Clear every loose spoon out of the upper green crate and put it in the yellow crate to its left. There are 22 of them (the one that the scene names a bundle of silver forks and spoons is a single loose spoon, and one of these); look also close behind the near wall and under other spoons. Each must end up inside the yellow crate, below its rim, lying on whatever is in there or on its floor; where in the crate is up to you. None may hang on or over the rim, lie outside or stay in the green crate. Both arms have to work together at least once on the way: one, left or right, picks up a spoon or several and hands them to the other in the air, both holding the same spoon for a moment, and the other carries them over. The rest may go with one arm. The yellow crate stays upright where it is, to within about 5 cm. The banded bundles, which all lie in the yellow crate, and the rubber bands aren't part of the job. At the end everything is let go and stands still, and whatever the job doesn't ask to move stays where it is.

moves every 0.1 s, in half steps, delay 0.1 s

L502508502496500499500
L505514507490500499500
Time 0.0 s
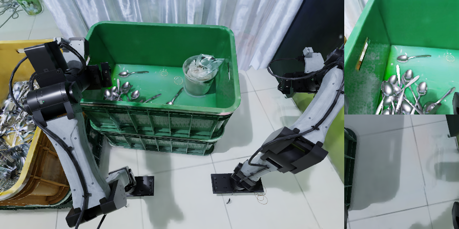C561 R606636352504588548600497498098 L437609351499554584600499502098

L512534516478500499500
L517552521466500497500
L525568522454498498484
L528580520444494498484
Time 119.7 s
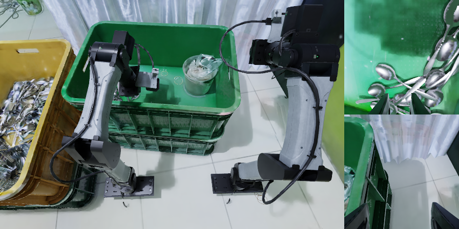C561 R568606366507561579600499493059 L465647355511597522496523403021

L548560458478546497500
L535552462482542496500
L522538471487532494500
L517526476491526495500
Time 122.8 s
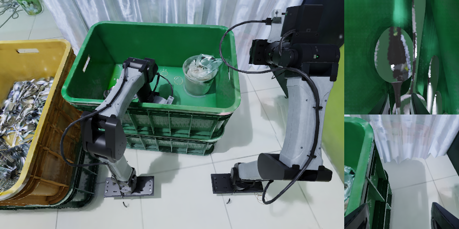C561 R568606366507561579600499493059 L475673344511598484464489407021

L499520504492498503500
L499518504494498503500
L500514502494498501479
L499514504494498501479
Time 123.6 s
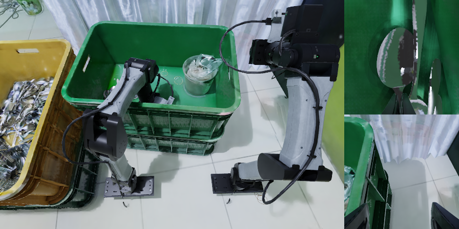C561 R568606366507561579600499493059 L475674343510598482464486408005

L498476514515498496496
L500456518523498493496
L499426534536498491496
L500396546546500486496
L499380554553500485496
L495380550552500487496
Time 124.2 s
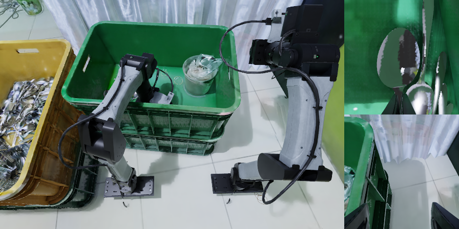C561 R568606366507561579600499493059 L476666348514599495464501407005

L493398533542500490496
L495414524536500491496
L492436515525498493496
L493452509519498496496
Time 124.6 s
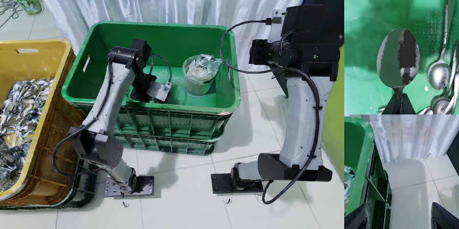C561 R568606366507561579600499493059 L476652353520597515465521409005

L493462505515498496496
L494470503512500498496
L494472503512500498496
L494472503512500498496
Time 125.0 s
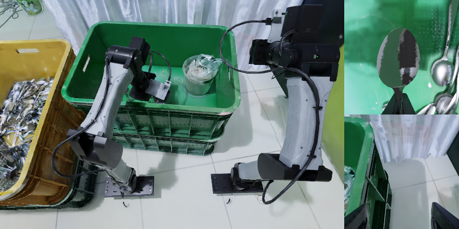C561 R568606366507561579600499493059 L476651354520597516465523409005

L494472503510498497496
L494472503510498497496
L495476503510498497496
L496484501506500499496
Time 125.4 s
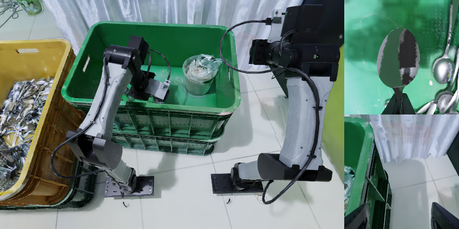C561 R568606366507561579600499493059 L475649354521596519465525410005

L498492502
hold
L502504502
L502506502
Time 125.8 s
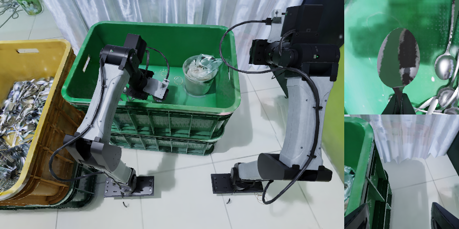C561 R568606366507561579600499493059 L475646354521595522466528411005

L502506502
L502506500
L502506502
L502506502
L502504500
hold
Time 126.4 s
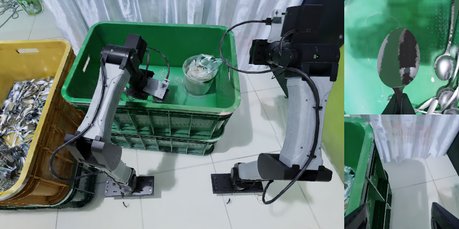C561 R568606366507561579600499493059 L475647354521595521465527410005

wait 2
L495492503504496501496
L491482507506490499496
L476462515512478498496
L461442521518468498496
L430422523525454497496
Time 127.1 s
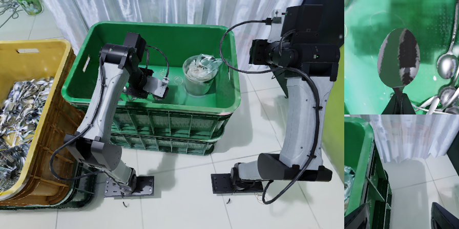C561 R568606366507561579600499493059 L473643356521594526471532410005

L411410518529446498496
L390402509533440498496
L383398500534438499496
L376398493534438499496
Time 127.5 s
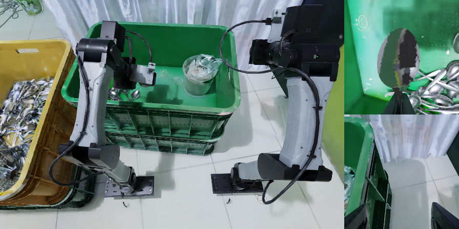C561 R568606366507561579600499493059 L461631359514590542493543410005

L372402493534438499496
L366414492533438496496
L362422491531438496496
L356434493529438494496
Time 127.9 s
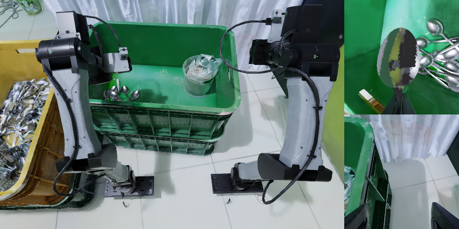C561 R568606366507561579600499493059 L439617359498581559522558421005

L353442496527442494496
L350462504524444489496
L349474512522448487496
L349488514520450485496
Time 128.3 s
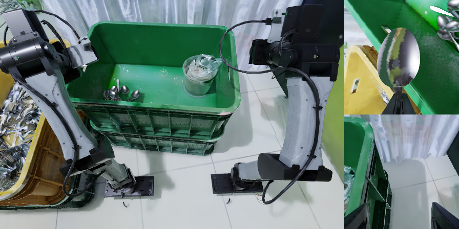C561 R568606366507561579600499493059 L411610355478574563550564442005

L349494514520452487496
L355518515516456486496
L360536517512458484496
L372564519504462482496
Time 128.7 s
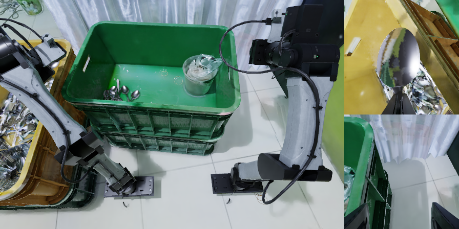C561 R568606366507561579600499493059 L390613355469575559566561457005

L380586522499464480496
L396610522493468479496
L407622520489468480496
L431630519484470484496
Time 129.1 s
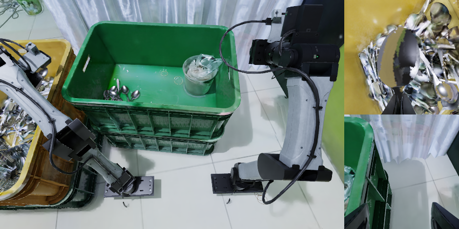C561 R568606366507561579600499493059 L374630356471582549580549466005

L447632517482472487496
L468622516479476491496
L479610517480480495496
L487590520482486498496
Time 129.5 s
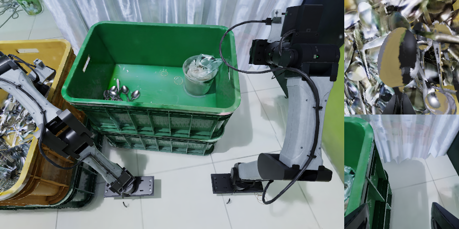C561 R568606366507561579600499493059 L369652357477591534589534470005

L492578517484488500496
L488558511490490503496
L489546505492492503496
L489528505495492503496
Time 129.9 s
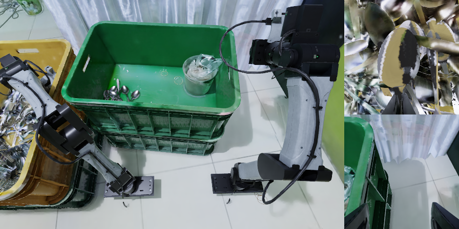C561 R568606366507561579600499493059 L370665358480595524591527470005

L487514506497494506496
L489512507499496504496
L491510505
L491510505
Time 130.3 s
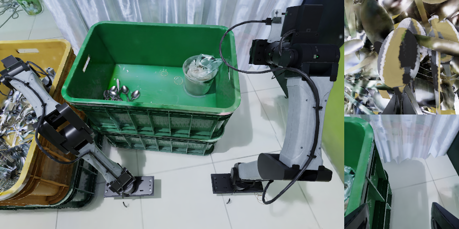C561 R568606366507561579600499493059 L369665358479595523591528470005

L491510505
L494510503
L495508503
L500504502
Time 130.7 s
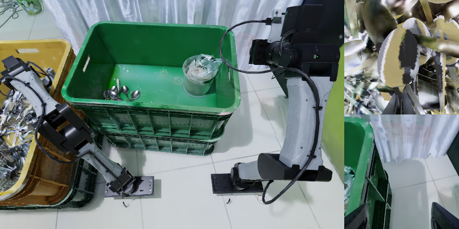C561 R568606366507561579600499493059 L368666359478595523591529471005

hold
hold
hold
hold
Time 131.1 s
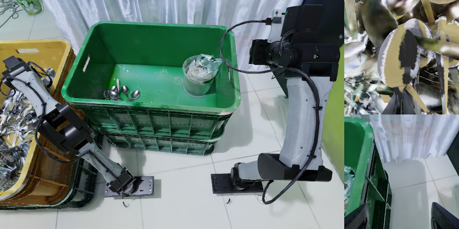C561 R568606366507561579600499493059 L368667359477595523591529472005

L500498498500500500518
L500498498500500500518
L500498498500500500514
hold
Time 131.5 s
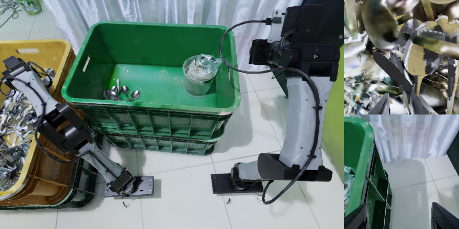C561 R568606366507561579600499493059 L368667359477595523591529472021

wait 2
L500486500504500501500
L500470500508500501500
L498438500516502504500
L498404502525504505500
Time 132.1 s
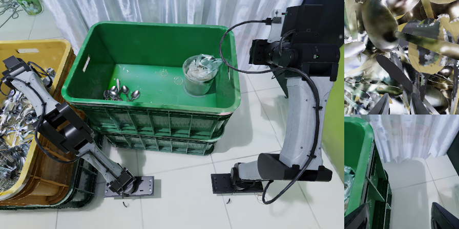C561 R568606366507561579600499493059 L368666359477595523591529472021

L495360493535508511500
L494332481541512514500
L519316476542520518500
L545316478538528519500
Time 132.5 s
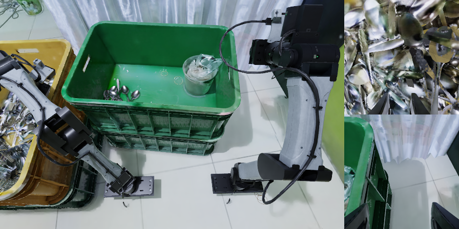C561 R568606366507561579600499493059 L365649359472589537589538476021

L585334483532536518500
L605350486526542518500
L631378487520546515500
L646392494516548516500
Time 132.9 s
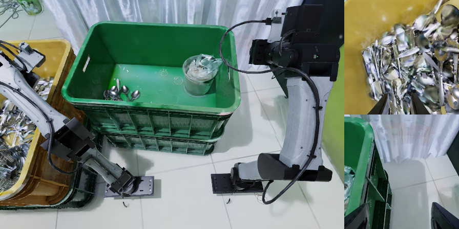C561 R568606366507561579600499493059 L373624357469578554580552472021

L668422498509552511500
L672438499505554511500
L670468499499556506500
L668492498494556503500
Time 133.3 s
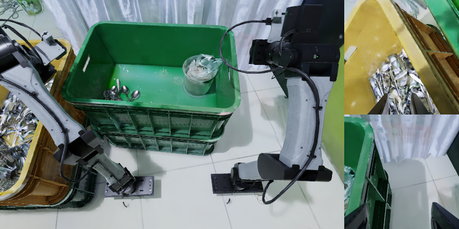C561 R568606366507561579600499493059 L397613358479574564567559455021

L663522500486556500500
L657538501480558497500
L645554501476558497500
L635562500476556499500
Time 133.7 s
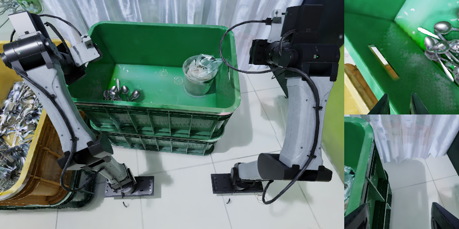C561 R568606366507561579600499493059 L425616360500579562550553432021

L630572495474556497500
L624570491476558497500
L617566484476558497500
L616566479476558495500
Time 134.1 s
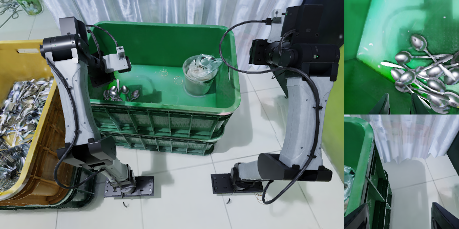C561 R568606366507561579600499493059 L448632361519589541524537410021

L611570469475560491500
L606578460471560488500
L598580451469558488500
L592578446472560486500
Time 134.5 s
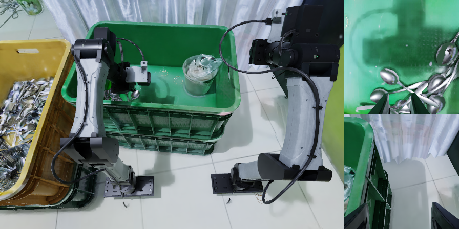C561 R568606366507561579600499493059 L463643356530593522500523403021

L576570446476554485500
L562562448478550485500
L544548460482542485500
L535540466486538486500
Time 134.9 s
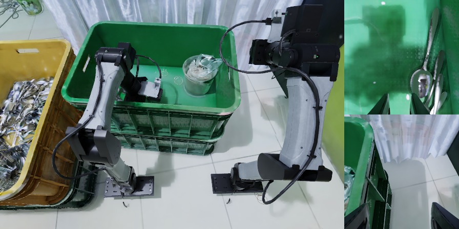C561 R568606366507561579600499493059 L473655348536593500476509403021

L524530475490530486500
L519522478492524487500
L516508484493518489500
L516502488495512489500
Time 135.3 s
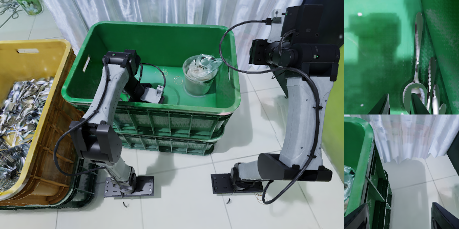C561 R568606366507561579600499493059 L476661345537592490463505407021

L514498490495508491500
L514496490495506491500
L512496487495506491500
L512496487495504493500
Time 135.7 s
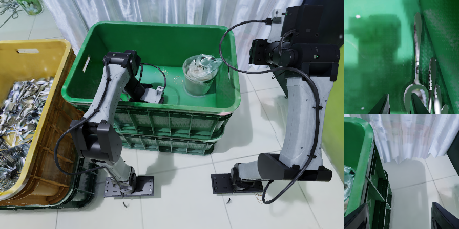C561 R568606366507561579600499493059 L476661345538592490462505408021

L510498489495504493500
L508498489495502495500
L503500490
L499500490
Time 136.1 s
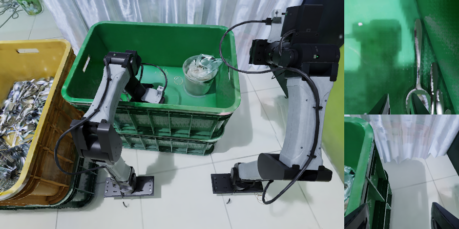C561 R568606366507561579600499493059 L478661345541591489460507409021

L497500492
L497500492
L497500492
L497500492
L497500492
L497500492
L497500492
L497500492
L497500492
L497500492
L497500492
L497500490
L497500492
L497500490
L497500492
L500518482487500504500
L503534474477502505500
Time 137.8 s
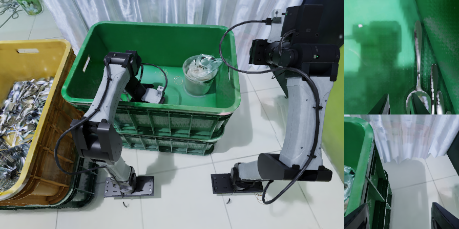C561 R568606366507561579600499493059 L478661345541590488460506409021

L506552469469500508500
L511560467462500509500
L508552471466500510500
L505542478471498508500
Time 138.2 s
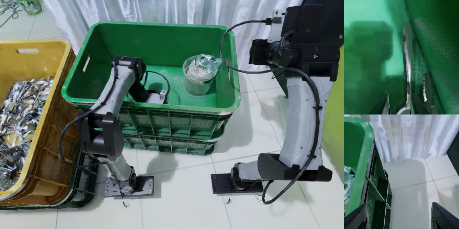C561 R568606366507561579600499493059 L479670341539589474459492409021

L503532480477498507500
L503526480479498507500
L502522482483500506500
L500520486483500506500
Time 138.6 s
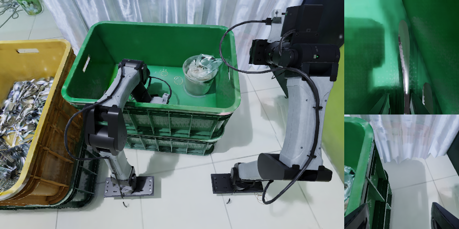C561 R568606366507561579600499493059 L480675339537586466459482410021

L500520486483500506495
L500522486485500506495
L498522488487500508490
L496522487487502508492
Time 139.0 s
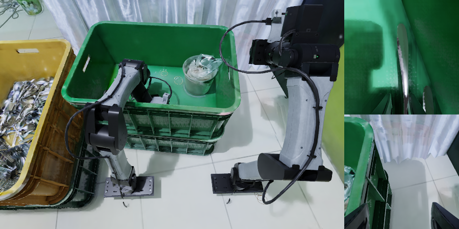C561 R568606366507561579600499493059 L481675339538585465460481410015

L494522487486502510492
L492522487488502511500
L491520489488502511494
L489518488490502511495
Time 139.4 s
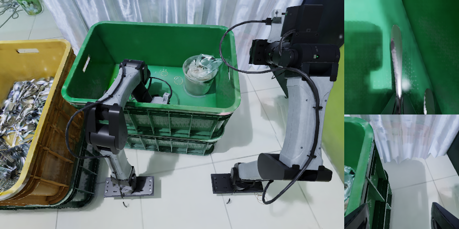C561 R568606366507561579600499493059 L481675339539585464460480410005

L489504490497502510500
L489490492505502507496
L488472502515502506496
L488454511524502503496
L494424529540502499496
L501398549551500495496
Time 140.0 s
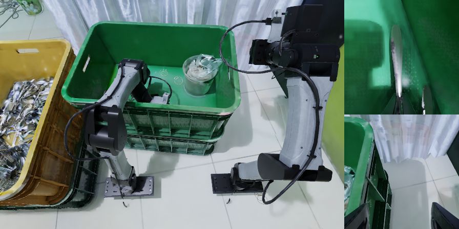C561 R568606366507561579600499493059 L481673340538587468460484410005

L505386551555500493496
L508386547551500493496
L504404531541500495496
L502418518535500497496
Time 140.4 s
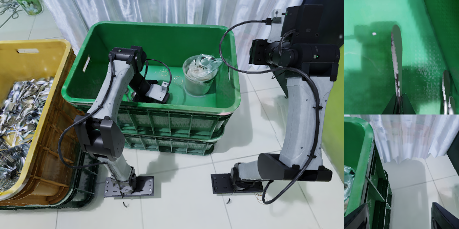C561 R568606366507561579600499493059 L482657349543590492460511409005

L499442504522500499496
L496456497516500500496
L497468495512500502496
L495476491508500501496
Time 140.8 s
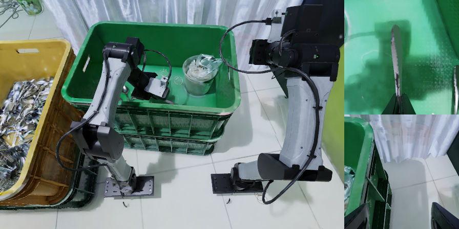C561 R568606366507561579600499493059 L483651352544590501460521411005

L495478491508500501496
L495478491508500501496
L497478492508500501496
L497478492508500501496
L497482494506500501496
L497488495
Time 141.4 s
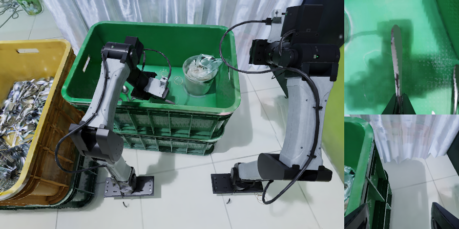C561 R568606366507561579600499493059 L483649351544590503460523411005

L498496498
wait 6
L501502496
L501502496
L501502496
L499502496
L499502496
L499502496
L499502496
L499502496
L499502496
L499502496
L494494499498494500496
L490488503500488500496
L481470507502476498496
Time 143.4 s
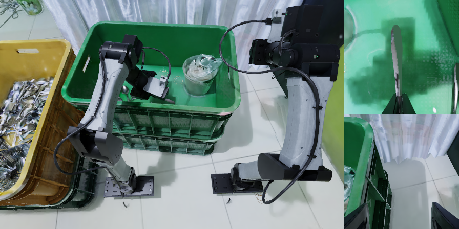C561 R568606366507561579600499493059 L482647351544589506460526412005

L468458512505464497496
L447440519509450493496
L431428521511440491496
L417418519515434492496
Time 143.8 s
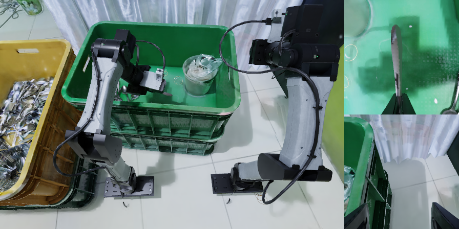C561 R568606366507561579600499493059 L478641355545588516476529407005

L409416516515432490496
L404424511515432490496
L400430507514432490496
L399434502514432490496
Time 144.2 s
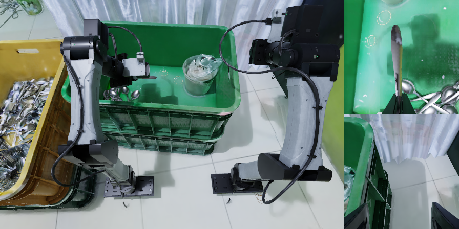C561 R568606366507561579600499493059 L463628359539583539509538408005

L397434500516432488496
L393436498516432488496
L392436495518432488496
L392436495520432489496
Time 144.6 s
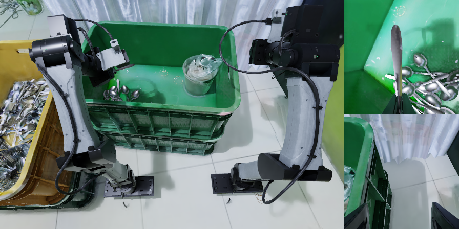C561 R568606366507561579600499493059 L446619359527579556542543420005

L390440495520432489496
L385444497519432491496
L381444502519432491496
L372456507520432489496
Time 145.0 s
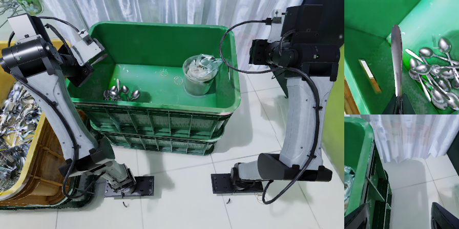C561 R568606366507561579600499493059 L429611356509573568569544443005

L365466512518432488496
L359480513516432486496
L352476518520432489496
L346490520518432488496
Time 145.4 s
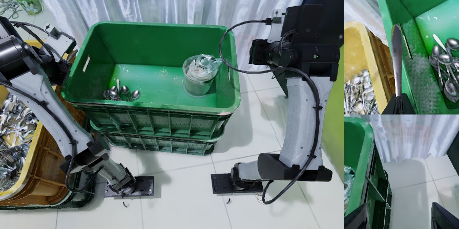C561 R568606366507561579600499493059 L411609355492572569588538471005

L340498523517432490496
L338518531515432490496
L335530538514434490496
L342546549511434491496
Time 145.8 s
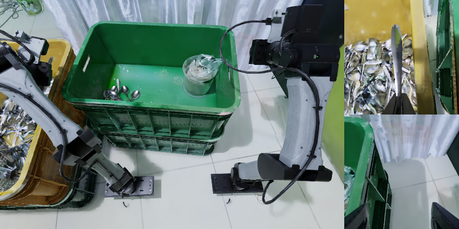C561 R568606366507561579600499493059 L393617353482578560598522501005

L343560559511434493496
L364576564509436495496
L380588565506436497496
L404598568504438499496
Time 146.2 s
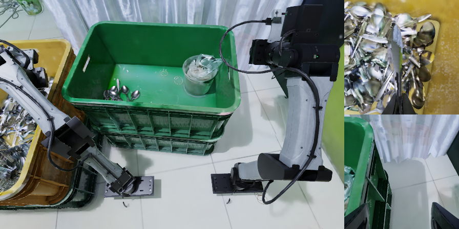C561 R568606366507561579600499493059 L380635355482588544596505528005

L421604574504442501496
L435598576505448505496
L436592572509452509496
L433574566512458514496
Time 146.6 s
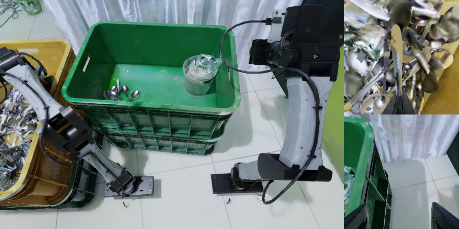C561 R568606366507561579600499493059 L379656357487596525586498551005

L433562560514462516496
L433540560517470521496
L438530558517478521496
L440516552519484523496
